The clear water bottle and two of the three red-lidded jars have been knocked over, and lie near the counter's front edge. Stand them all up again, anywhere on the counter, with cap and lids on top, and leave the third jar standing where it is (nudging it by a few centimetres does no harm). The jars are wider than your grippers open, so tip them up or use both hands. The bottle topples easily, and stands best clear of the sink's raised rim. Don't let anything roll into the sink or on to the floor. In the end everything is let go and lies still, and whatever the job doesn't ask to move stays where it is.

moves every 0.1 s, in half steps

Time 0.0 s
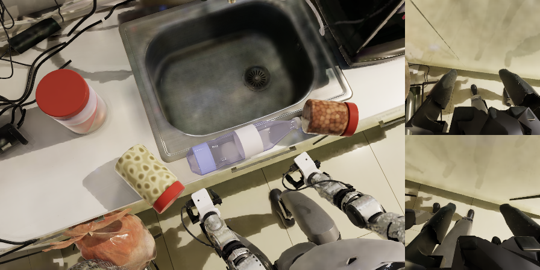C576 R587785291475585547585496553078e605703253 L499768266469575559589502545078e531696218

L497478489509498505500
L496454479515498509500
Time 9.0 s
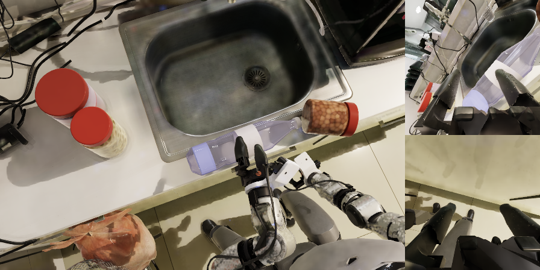C576 R587785291475585547585496553078e605703253 L532677293490526596566574487065e517684222

L550512509483512513500
L550516509480510514500
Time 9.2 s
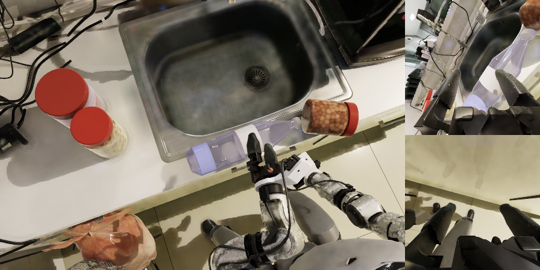C576 R587785291475585547585496553078e605703253 L538677293494530595560577479065e518681227

L557518513477512515500
L551512512483510513500
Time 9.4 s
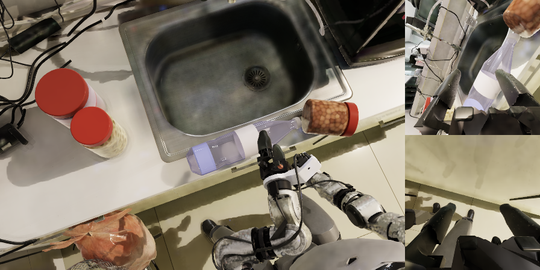C576 R587785291475585547585496553078e605703253 L545679294500537593555578469065e520679231

L547510514484508516500
L553506517484510519500e552492542
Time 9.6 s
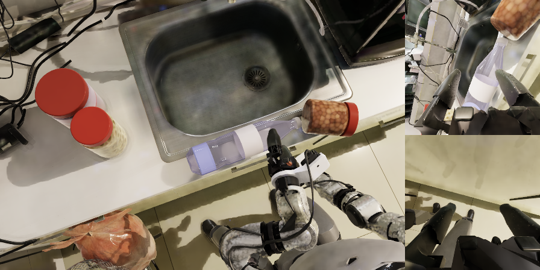C576 R587785291475585547585496553078e605703253 L550681295502543590549578462065e524678234

L541500517490506517500
L535520519486510515500
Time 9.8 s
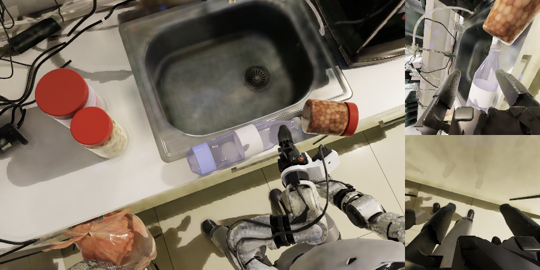C576 R587785291475585547585496553078e605703253 L554681296503546589543580458065e527677237

L535534523485512514500
L537536524485512514500
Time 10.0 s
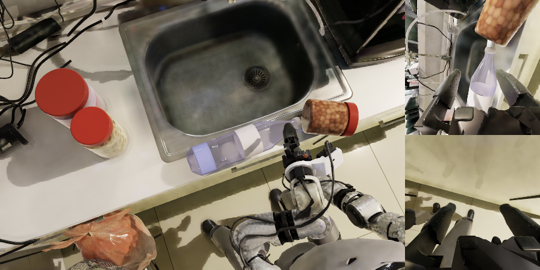C576 R587785291475585547585496553078e605703253 L558685298505551586535579450065e529677239

L527532521487510511500
L517528519490508508500e524520498
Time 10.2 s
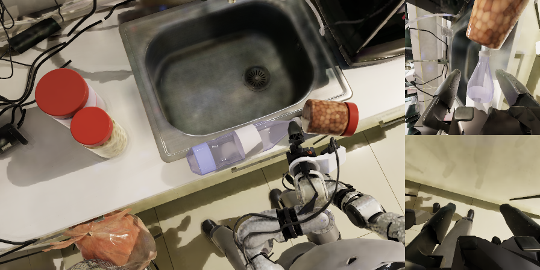C576 R587785291475585547585496553078e605703253 L561688299506555584530579446065e531677240

L513524517492506505500e522524494
L508512518498502503500
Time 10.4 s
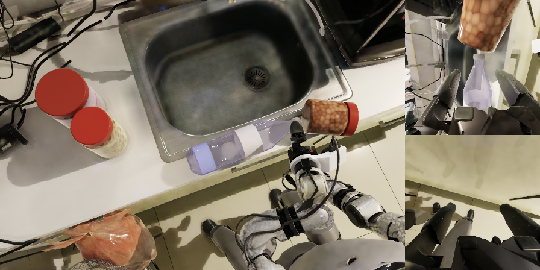C576 R587785291475585547585496553078e605703253 L563691301507558581525577442065e533679239

L502506515499500502500
L502508513498500499500
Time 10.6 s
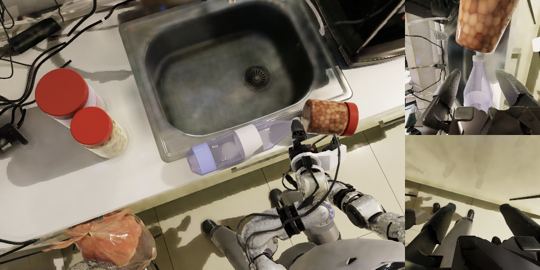C576 R587785291475585547585496553078e605703253 L563692301507559580523577441065e533679239

L503508511498500499500
L506508510497500498500
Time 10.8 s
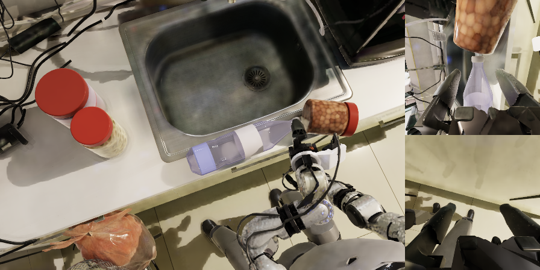C576 R587785291475585547585496553078e605703253 L564694302507560579521577440065e534680239

L506508510497500498500
L504504509
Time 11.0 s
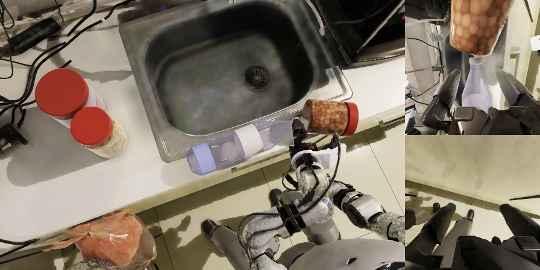C576 R587785291475585547585496553078e605703253 L565695302508562578519576438065e534680239

L502498508
L500494507503496495500
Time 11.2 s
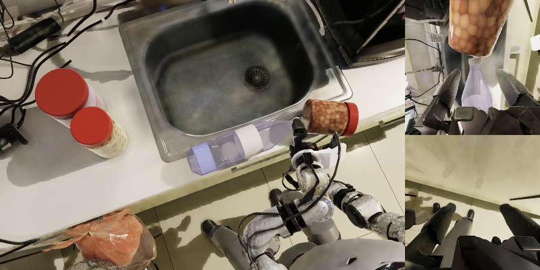C576 R587785291475585547585496553078e605703253 L565695303508562578519576438065e534680239

L499494506503496495500
L500494504501496494500
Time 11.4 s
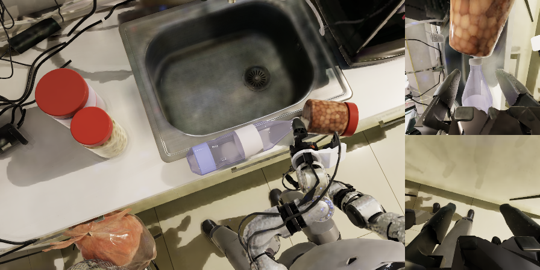C576 R587785291475585547585496553078e605703253 L565695303508561578519576438065e535680239

L500494504501496494500
L495496504
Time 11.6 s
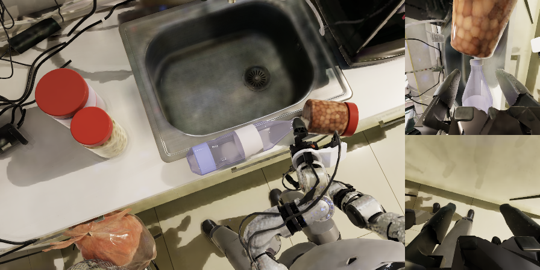C576 R587785291475585547585496553078e605703253 L565695303508561579520576438065e535680239

L496498502
hold
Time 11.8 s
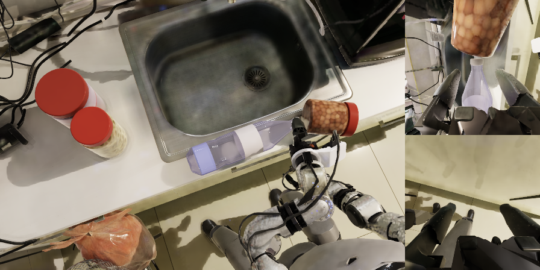C576 R587785291475585547585496553078e605703253 L565695303508561579522576439065e535680239

hold
hold
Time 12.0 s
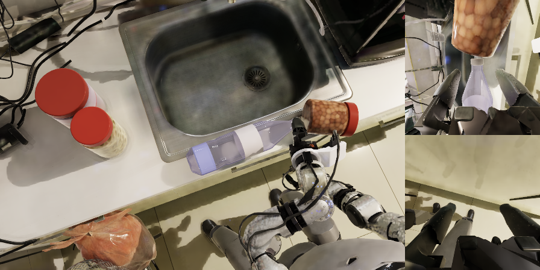C576 R587785291475585547585496553078e605703253 L565695303508561579522576439065e535680239

hold
hold
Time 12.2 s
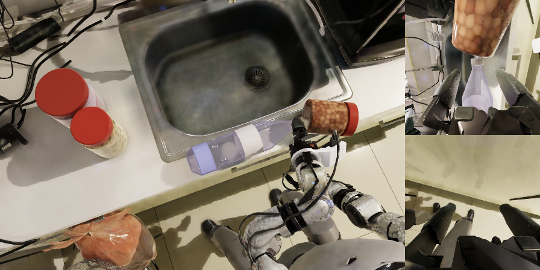C576 R587785291475585547585496553078e605703253 L565695303508561579522576439065e535680239

L503508511500500500481
L503518523500500500481
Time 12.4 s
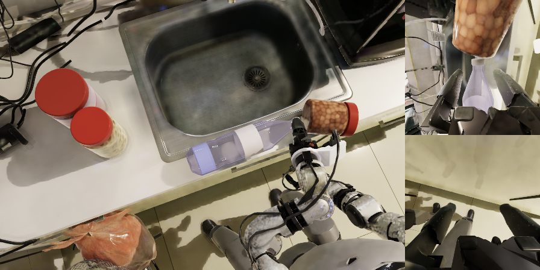C576 R587785291475585547585496553078e605703253 L565695304508560579522577440056e535680239

L504524528499502502489
L504526525
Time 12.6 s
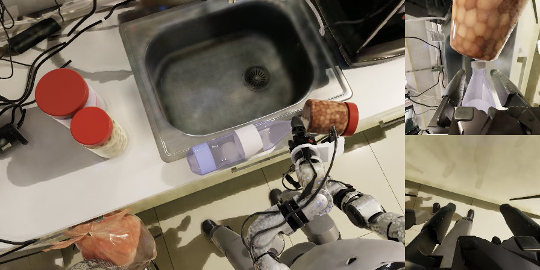C576 R587785291475585547585496553078e605703253 L565697307507560580522577440046e537681239

L504522521
L503514511
